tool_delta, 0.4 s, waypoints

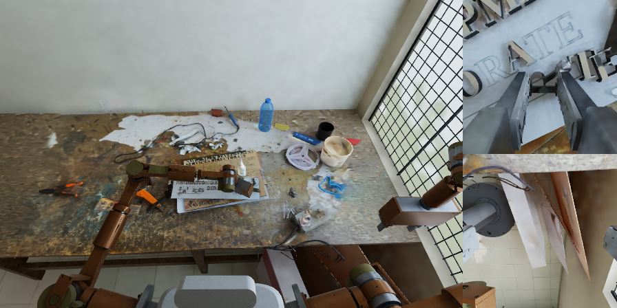R 492 720 281, -2 100 -1, 100 2 -1, 84. L 17 1016 580, 15 97 20, 87 -3 -49, 16. Camera 1053, -1 78 63, 100 2 0

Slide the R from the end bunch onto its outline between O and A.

R500500500 L503498490500500500499
